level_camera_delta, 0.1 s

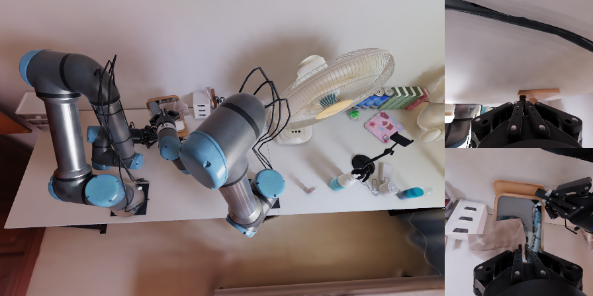R -253 778 541, -29 46 84, -94 0 -33, 9. L -288 927 484, 83 51 23, -27 -1 96, 0. Camera 950, 2 91 42, 100 -2 0

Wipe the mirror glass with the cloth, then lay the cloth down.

R519499504500504500491 L499503500499500500499
